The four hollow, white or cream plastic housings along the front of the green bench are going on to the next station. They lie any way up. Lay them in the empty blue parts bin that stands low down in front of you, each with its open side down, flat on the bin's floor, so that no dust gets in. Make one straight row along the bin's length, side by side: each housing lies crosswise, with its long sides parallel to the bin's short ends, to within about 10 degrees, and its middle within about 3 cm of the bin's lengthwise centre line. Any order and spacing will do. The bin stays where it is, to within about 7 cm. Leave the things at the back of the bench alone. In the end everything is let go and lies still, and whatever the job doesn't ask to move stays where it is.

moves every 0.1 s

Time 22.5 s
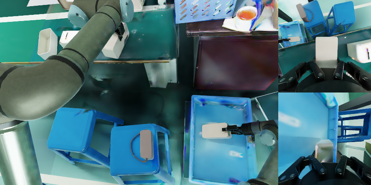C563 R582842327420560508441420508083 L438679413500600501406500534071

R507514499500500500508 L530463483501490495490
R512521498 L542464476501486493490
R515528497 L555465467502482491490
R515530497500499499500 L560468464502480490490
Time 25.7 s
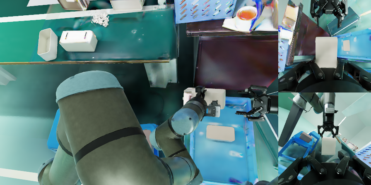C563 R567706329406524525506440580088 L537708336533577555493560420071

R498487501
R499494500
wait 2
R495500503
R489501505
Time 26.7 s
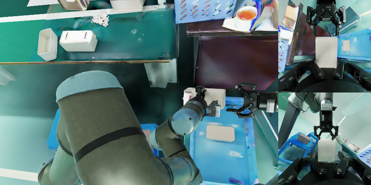C563 R557706333406524525506441581088 L537708336534577555493560420071

R483505504
R483505504
R486504504
R488503503
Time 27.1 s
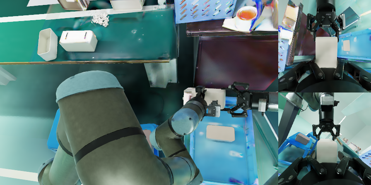C563 R552707334406524525506441581088 L537708336534577555493560420071

R493502501500500500460
R497501500500500500460
R499501500500500500460
R500501500500500500460
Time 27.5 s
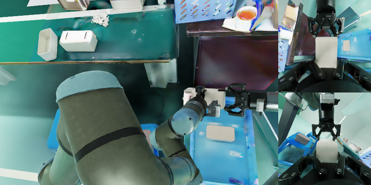C563 R551707335406524525507441581071 L537708336533577555493560420071

R500501500500500500460
R500501500500500500460
L500499500500501500517
L500499499500500500517
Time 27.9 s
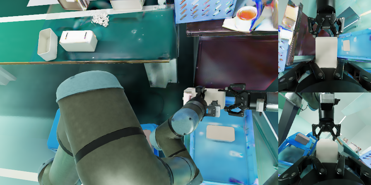C563 R551708335406524525507441581071 L537708336534577554493560420074

L500499499500500500517
L499499499500500500512
L497496497
L496493495
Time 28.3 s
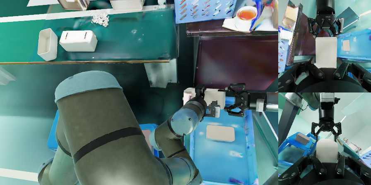C563 R551708334406524525507441581071 L536707335534577554492560420088

R502499499 L491484492
R505499498 L487479489
R511507494502499499490 L474473497498499502500
R516516492504497497490 L465474506497499503500
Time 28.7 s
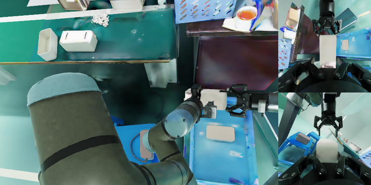C563 R553709333406524524505440580071 L530699333533578554492559419088

R518536486508495495490 L452477524496499504500
R518550483510493493490 L446482534496499504500
R516564479512492491490 L441484543495499505500
R515569479513491490490 L441484544495499505500
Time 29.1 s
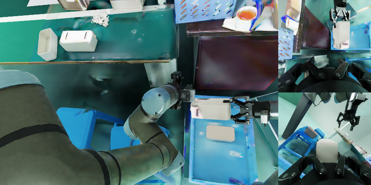C563 R559725328406529520494432573071 L513693344528582550490554417088

R513572478513491490490 L440484545495499506500
R514572478513491491490 L439485544495499506500
R513572478513491491490 L439485544494499506500
R514573478514491491490 L439485543494498506500
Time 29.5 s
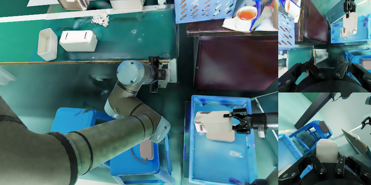C563 R564751320408537515478422559071 L490688360521587544487547413088

R513572478514491490490 L439485543494498506500
R514572478513491490490 L438485542495498506500
R513572478513491490490 L437486542494499506500
R514573478513491491490 L437487541494499507500
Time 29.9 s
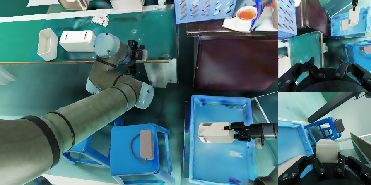C563 R569782311413548511459417538071 L464681378512592537485539409088

R513572478514491491490 L437488540493499507500
R514572478514491490490 L437489540493498507500
R513569479513491491490 L435489539493498507500
R512566480512491491490 L435490538493498507500
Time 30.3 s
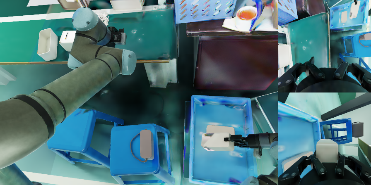C563 R574808303418556511446418518071 L441676393503596529484530406088

R509550485509493493490 L434490537493499508500
R507537488507495495490 L434490537492499508500
R504518494503498498490 L433491536492499508500
R502509497 L433491535492498508500
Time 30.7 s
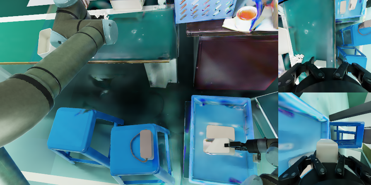C563 R577820299421560510441420509071 L417672406494598520483519403088

L432493533492498509500
L431493532491498510500
L437495527491498509500
L444495523492498508500
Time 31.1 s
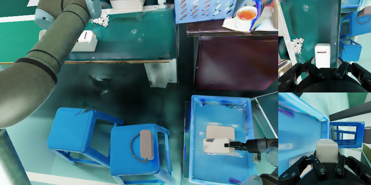C563 R577821299421560510441420509071 L393669418482598510484507402088

L461498515495499505500
L473500510497499504500
L489502504
L495502502
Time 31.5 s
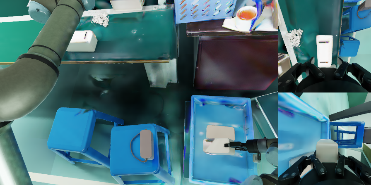C563 R577821299421560510441420509071 L384668421477597506485503401088

L500502500
L500502499
L500502499
L500502499
hold
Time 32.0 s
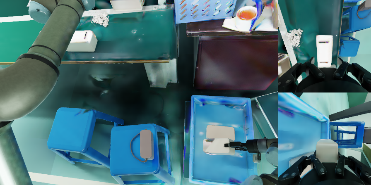C563 R577821299421560510441420509071 L384668421477597506485503401088

hold
R500506500 L500507501
R500512500 L500513503
R500526500 L499523505
R500534501 L497529505
